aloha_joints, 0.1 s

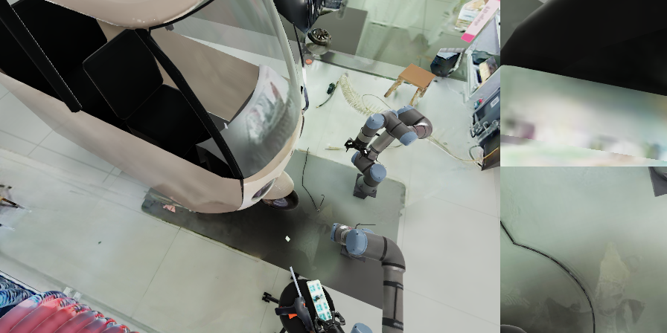R joints -37 -59 -91 -116 91 -202, 244 -133 614, 2 6 -100, -97 26 0, 85. L joints 6 -112 -69 -127 69 -25, 177 744 439, 42 -54 -73, 79 61 0, 68. Camera 517 887 1934, 19 -46 -87, -93 -37 0
[0.104, -1.959, -1.211, -2.220, 1.206, -0.428, 0.77, -0.639, -1.038, -1.581, -2.033, 1.594, -3.521, 0.97]

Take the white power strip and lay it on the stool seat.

[0.104, -1.959, -1.220, -2.211, 1.206, -0.428, 0.32, -0.639, -1.038, -1.581, -2.033, 1.594, -3.521, 0.97]
